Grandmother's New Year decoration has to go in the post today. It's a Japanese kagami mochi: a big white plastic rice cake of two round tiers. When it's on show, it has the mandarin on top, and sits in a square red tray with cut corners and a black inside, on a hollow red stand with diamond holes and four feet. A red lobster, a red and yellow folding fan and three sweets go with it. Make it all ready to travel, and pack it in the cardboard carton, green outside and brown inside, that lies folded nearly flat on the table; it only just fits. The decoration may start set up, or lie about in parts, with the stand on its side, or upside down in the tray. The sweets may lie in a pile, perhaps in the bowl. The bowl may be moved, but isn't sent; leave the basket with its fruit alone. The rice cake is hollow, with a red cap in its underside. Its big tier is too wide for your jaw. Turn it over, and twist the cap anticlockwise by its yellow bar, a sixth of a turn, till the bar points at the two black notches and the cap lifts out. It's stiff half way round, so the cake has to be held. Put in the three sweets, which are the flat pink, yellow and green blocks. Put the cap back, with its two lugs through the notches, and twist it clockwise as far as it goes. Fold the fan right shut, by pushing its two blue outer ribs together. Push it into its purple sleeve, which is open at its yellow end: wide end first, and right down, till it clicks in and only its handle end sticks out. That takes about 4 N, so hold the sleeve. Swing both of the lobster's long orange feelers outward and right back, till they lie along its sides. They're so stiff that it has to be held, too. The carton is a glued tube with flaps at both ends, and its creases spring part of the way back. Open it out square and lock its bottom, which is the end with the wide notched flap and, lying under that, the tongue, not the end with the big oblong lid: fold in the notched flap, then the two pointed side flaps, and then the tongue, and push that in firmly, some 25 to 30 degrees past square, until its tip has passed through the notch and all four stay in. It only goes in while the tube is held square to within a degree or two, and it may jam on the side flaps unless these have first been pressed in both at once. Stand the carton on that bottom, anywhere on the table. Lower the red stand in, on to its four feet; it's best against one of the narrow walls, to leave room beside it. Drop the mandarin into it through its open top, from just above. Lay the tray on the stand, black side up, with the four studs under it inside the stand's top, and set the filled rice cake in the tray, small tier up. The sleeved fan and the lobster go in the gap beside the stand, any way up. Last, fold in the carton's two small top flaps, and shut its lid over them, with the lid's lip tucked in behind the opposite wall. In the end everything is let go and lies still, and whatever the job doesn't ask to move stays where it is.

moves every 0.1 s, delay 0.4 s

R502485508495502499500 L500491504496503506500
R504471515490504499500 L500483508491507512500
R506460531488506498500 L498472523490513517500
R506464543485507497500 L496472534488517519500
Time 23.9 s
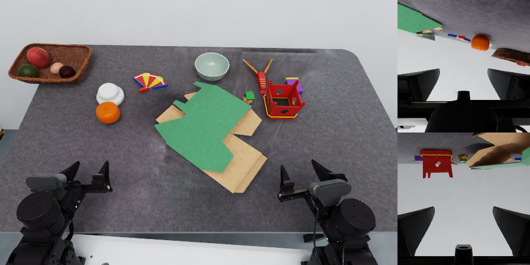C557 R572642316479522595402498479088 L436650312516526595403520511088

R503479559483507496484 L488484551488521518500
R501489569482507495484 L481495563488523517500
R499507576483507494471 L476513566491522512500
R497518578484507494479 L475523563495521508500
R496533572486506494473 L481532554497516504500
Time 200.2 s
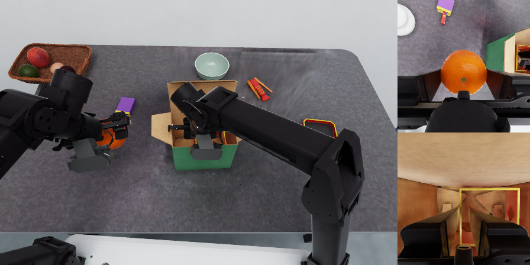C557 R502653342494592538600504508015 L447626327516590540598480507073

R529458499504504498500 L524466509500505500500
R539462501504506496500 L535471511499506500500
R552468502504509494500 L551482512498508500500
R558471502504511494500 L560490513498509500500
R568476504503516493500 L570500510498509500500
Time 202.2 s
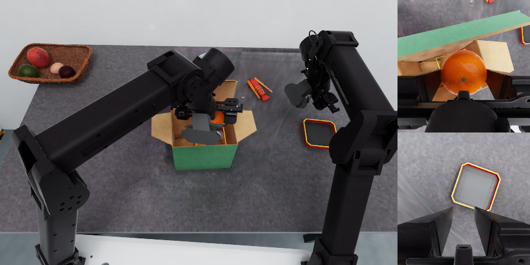C557 R601650367542591500518492402031 L512626343528591532594480474073

R508521510505507504500
R501506508505503502500
R497496508505501502500
R497494507504501502500
R497494507504501502500
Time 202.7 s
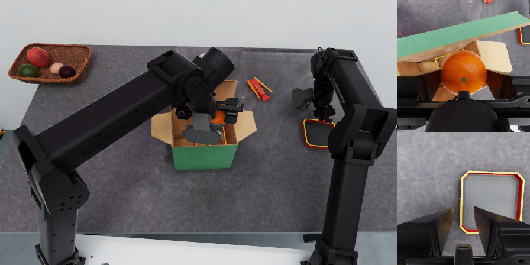C557 R613670372536593492492495400031 L513626343529590532594480473073

R497496505503501502500
R498498504
R499497503
R499499502
hold
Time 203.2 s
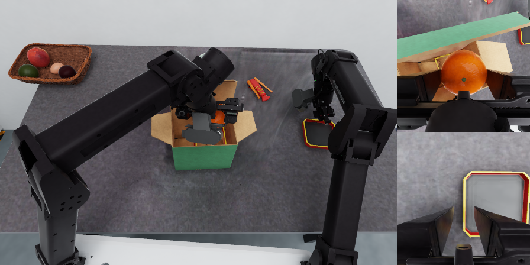C557 R613671373534594493490496401031 L513626343529590532594480473073

hold
hold
hold
hold
hold
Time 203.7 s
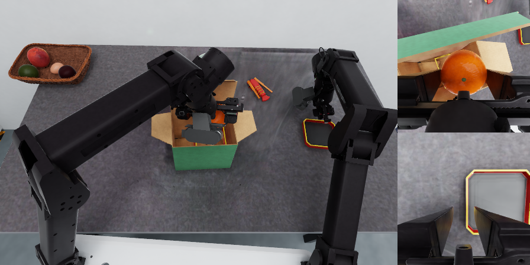C557 R612670374534594495490498401031 L513626343529590532594480473073

hold
R504510499 L500500502
R508520498 L500499504
R509519499 L499509503
R509511502 L499520500
R506505503 L500526499
R504504503 L501524500
R504504501 L502522501
R504503501 L501523502
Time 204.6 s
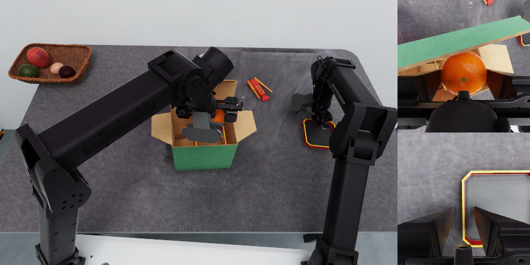C557 R614677372533594493489496401031 L513628344529590532594480473073

R504503501501499499468 L501523501
R504504501501499499468 L501521501
R503504503502500500482 L501514501
R502504502 L500510500
R501503500 L500506500
